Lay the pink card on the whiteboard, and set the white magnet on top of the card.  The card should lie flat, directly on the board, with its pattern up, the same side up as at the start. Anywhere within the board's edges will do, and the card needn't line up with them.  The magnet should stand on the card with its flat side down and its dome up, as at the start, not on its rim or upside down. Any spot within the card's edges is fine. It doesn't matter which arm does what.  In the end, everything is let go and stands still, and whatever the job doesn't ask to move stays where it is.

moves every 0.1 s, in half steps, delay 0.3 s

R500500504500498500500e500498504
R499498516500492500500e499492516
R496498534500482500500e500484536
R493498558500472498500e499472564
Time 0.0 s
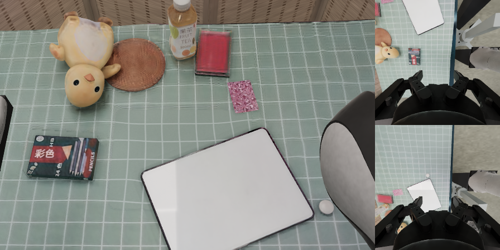C560 R555639306499600499501499400085e561555188 L432640304501600500503500400085e435555185

R488504584498462498500e498462596
R485512607498450498500e496456628
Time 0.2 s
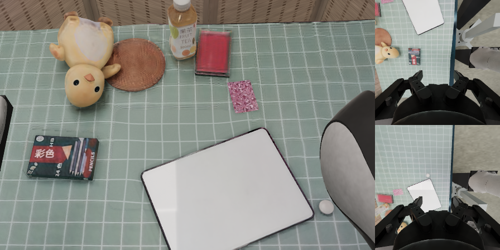C560 R555638306499600499503499400085e561555188 L432640304501600500503500400085e435555185

R478522631496442496500e495454656
R473534649494434496500e494458680
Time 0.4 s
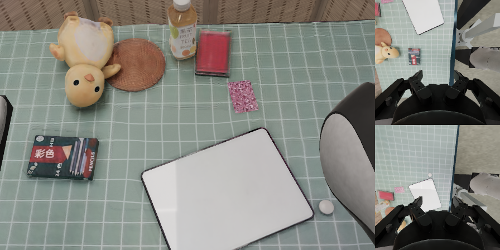C560 R555637310499600501509501400085e561554191 L432640304501600500503500400085e435555185

R468550665494426496500e491468702
R466566677494420496500e488482716
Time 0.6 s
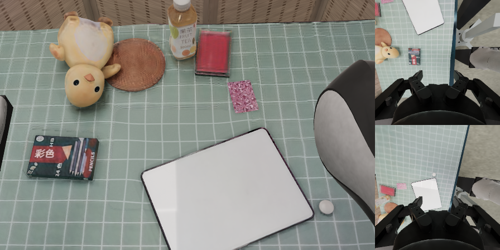C560 R555637316499600502521502402085e561551197 L432640304501600500503500400085e435555185

R463584682494418494500e483500725
R459604686494414494500e481520731
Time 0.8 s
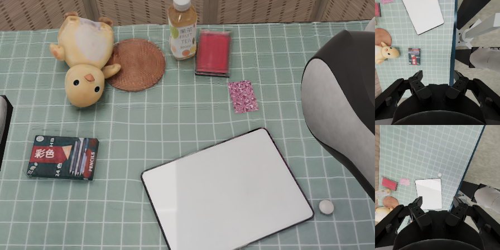C560 R553638325500600502536502407085e560549207 L432640304501600500503500400085e435555185

R455622684494412496500e477540731
R452638680494412496500e475562727
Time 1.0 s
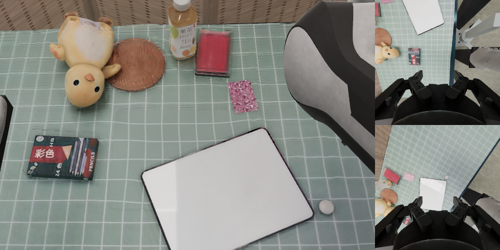C560 R550642337500600502554502416085e560547220 L432640304501600500503500400085e435555185

R452652672494414496500e474580717
R452662660496416496500e473596703
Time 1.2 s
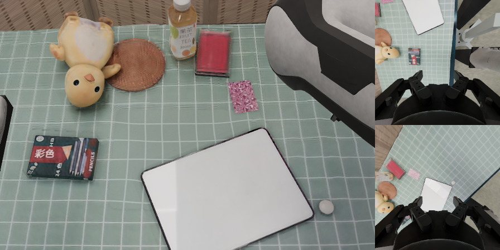C560 R548648349500600502570502429085e559548234 L432640304501600500503500400085e435555185

R451668646496418498500e473608687
R454668630498422498500e474616667
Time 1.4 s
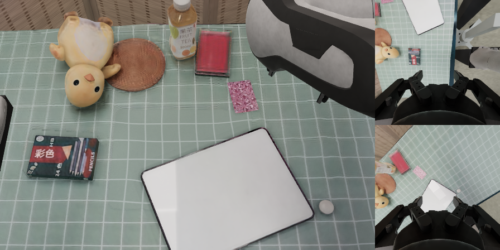C560 R544657360500600502584501445085e557551249 L432640304501600500503500400085e435555185

R457664614498428498500e475620647
R459656598500434498500e476618625
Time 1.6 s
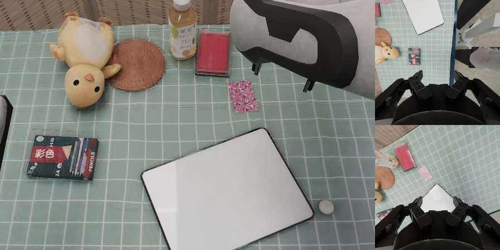C560 R541668370500600501593500464085e555556262 L432640304501600500503500400085e435555185

R464640582500442500500e479610603
R469622567500452500500e482598583
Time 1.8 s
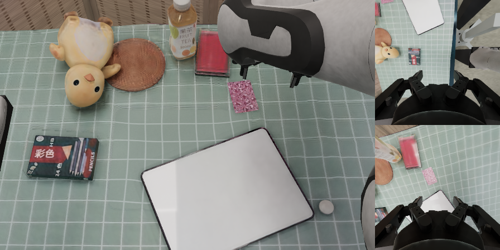C560 R538680378500600500598500482085e554564273 L432640304501600500503500400085e435555185

R478596553500462500500e487582563
R484566539502472500500e490560544
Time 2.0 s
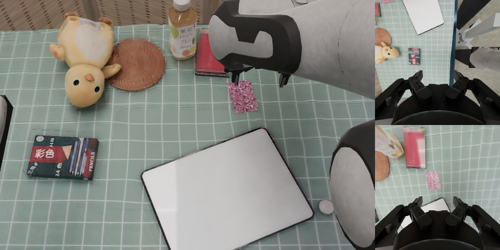C560 R535691384500600500600500498085e552571281 L432640304501600500503500400085e435555185

R489538530502482498500e495538528
R493518522502490498500
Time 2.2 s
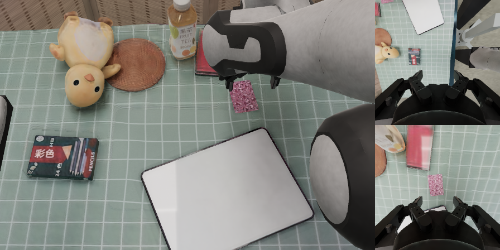C560 R533700387500600500600500509085e551577287 L432640304501600500503500400085e435555185

R493508516502494498500
R496506510
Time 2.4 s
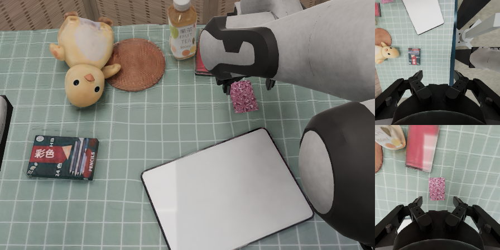C560 R533705390500600500599501515085e550581290 L432640304501600500503500400085e435555185

R496510506
R498512504
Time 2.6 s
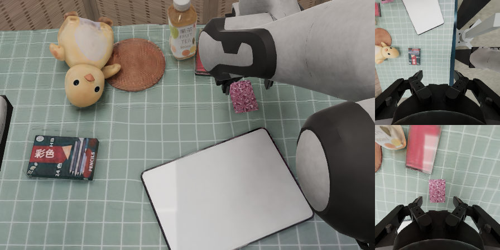C560 R532705391500600500599500517085e550582291 L432640304501600500503500400085e435555185

R498512504
R498510504
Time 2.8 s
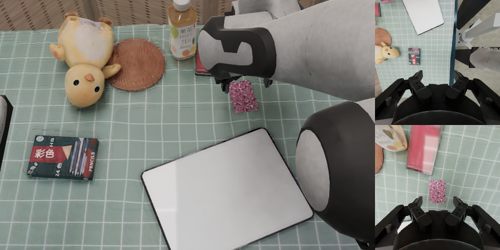C560 R532705391500600501599500517085e550582291 L432640304501600500503500400085e435555185

R500506504
R500502504
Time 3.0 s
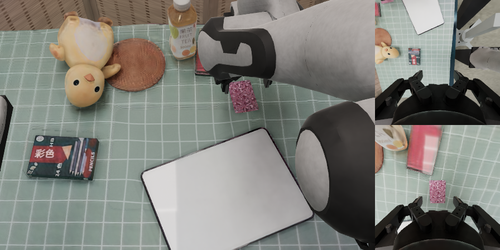C560 R532705391500600501598500518085e550583291 L432640304501600500503500400085e435555185

hold
hold
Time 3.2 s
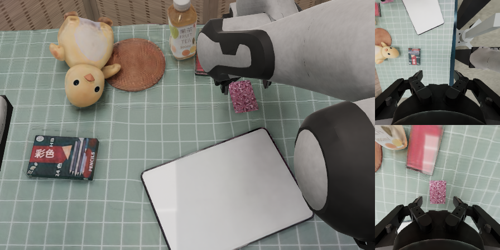C560 R532706391500600501598499519085e550583291 L432640304501600500503500400085e435555185

hold
hold
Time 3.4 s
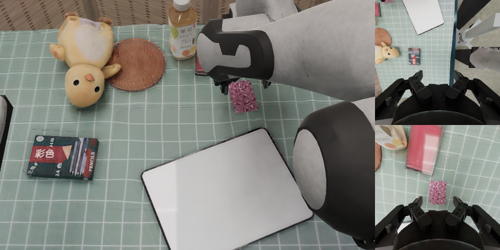C560 R532707392500600501598499519085e550584292 L432640304501600500503500400085e435555185

hold
hold
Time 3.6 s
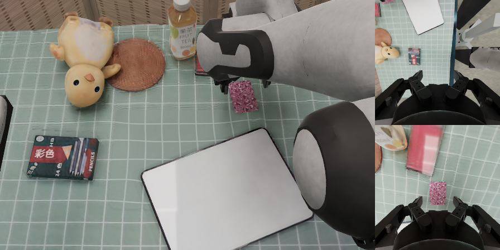C560 R532707392500600501598499519085e550584292 L432640304501600500503500400085e435555185

R500504500500500500493
R500510504500500500493
R498512506500500500495
R498518508
R497520512
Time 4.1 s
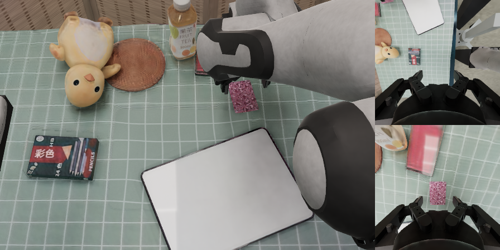C560 R532707392500600501598499519080e550584292 L432640304501600500503500400085e435555185

R497518512
R498520510
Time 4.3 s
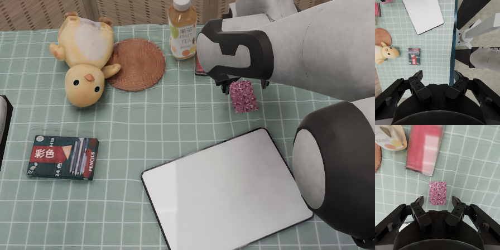C560 R532707392500600501598499519078e550584292 L432640304501600500503500400085e435555185

R498520508
R498518506
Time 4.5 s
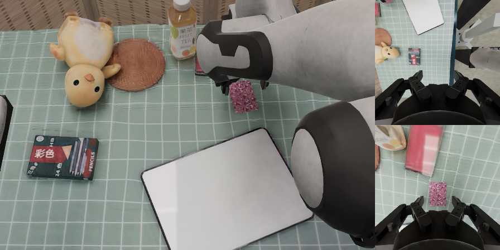C560 R531709393500600501598500519078e550585293 L432640304501600500503500400085e435555185

R498518504
R498518504
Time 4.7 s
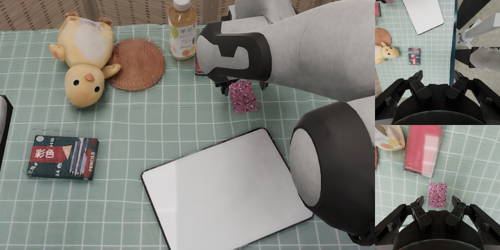C560 R531709393500600501598500519078e550586293 L432640304501600500503500400085e435555185

R498516504
R498516504
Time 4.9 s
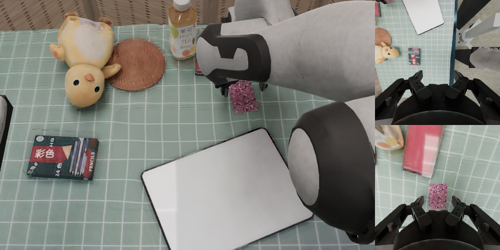C560 R531711393500600501598500519078e550587294 L432640304501600500503500400085e435555185

R498518504
R498516504
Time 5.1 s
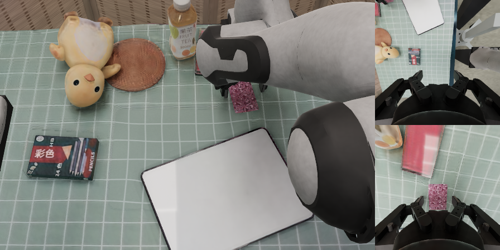C560 R531712393500600501598500519078e550588294 L432640304501600500503500400085e435555185

R498518504
R498518504
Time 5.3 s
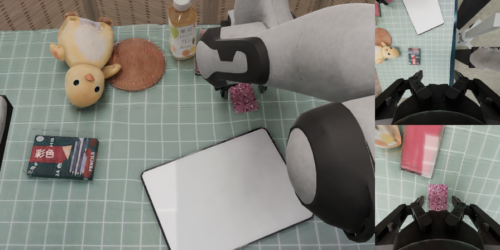C560 R531713393500600501598500519078e550588294 L432640304501600500503500400085e435555185

R498516504
R498518504
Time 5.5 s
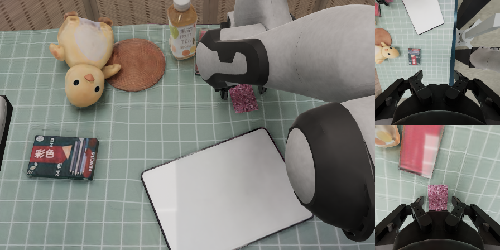C560 R531714393500600501598500519078e550589295 L432640304501600500503500400085e435555185

R500520504
R500522504
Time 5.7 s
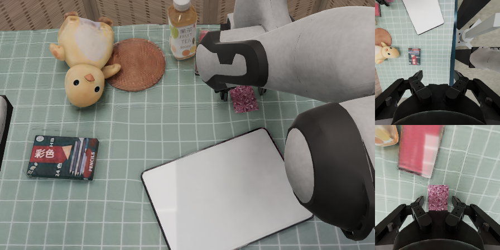C560 R531716393500600501598500519078e549589295 L432640304501600500503500400085e435555185

R500528504
R500500500
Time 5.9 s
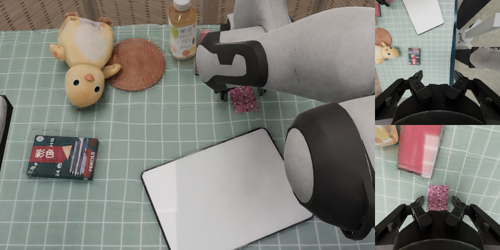C560 R531716393500600501598500519078e549590295 L432640304501600500503500400085e435555185

hold
R500498498
hold
R500496498
R500492498
R500490498500500500490
R500488498500500500490
R500484498500500500483
R502488494498500500490
R502488494498500500483
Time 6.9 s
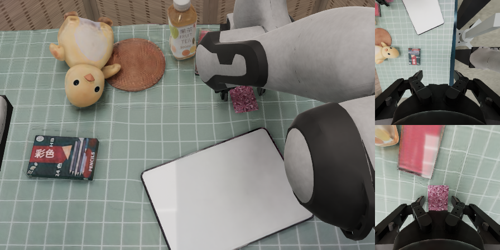C560 R531715393500600501598500519071e549589295 L432640304501600500503500400085e435555185

R506490492498502500490
R506490492498502500485
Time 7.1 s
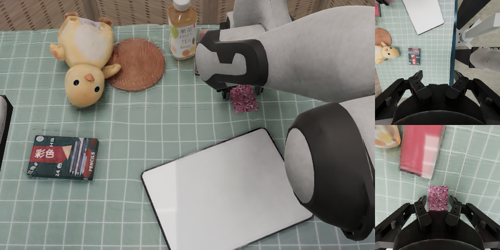C560 R531714394500600502598500519061e549589295 L432640304501600500503500400085e435555185

R506492490498502500490
R506492490498500500490
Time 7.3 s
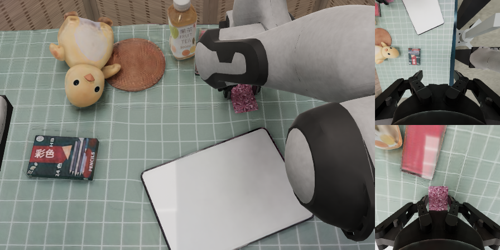C560 R531714394500600502598500519053e549589295 L432640304501600500503500400085e435555185

R504496490498500500490
R504494490
